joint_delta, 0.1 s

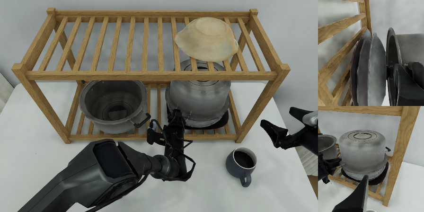R joints -44 98 -20 -73 -65 16, 318 -341 274, 86 38 -34, 40 -92 0, 96. L joints -55 155 -93 -58 -64 -59, 435 -79 136, 98 -13 -15, 15 -8 99, 9. Camera 7 -1 742, 61 -3 -79, -3 -100 1

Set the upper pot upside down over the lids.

R500500500500500500501 L500522489507500492491
